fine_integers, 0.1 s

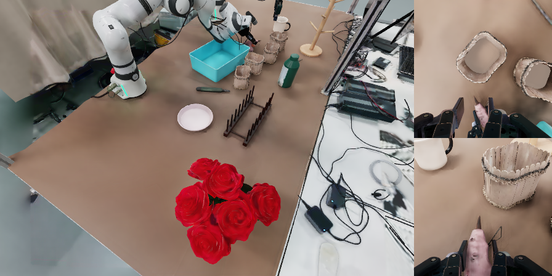R 434 253 41, 49 51 -71, 72 -70 -1, 34. L 531 297 204, 0 0 -100, 37 -93 0, 35. Camera 826 -1098 776, -30 50 -81, 87 49 -2
43430,25324,4128,-24455,-10242,-9999,3422,53065,29741,20395,-30833,-5876,-12,3547

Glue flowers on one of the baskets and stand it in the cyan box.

43385,25155,7514,-24507,-10246,-9964,17,53087,29728,20379,-30832,-5872,-12,3614
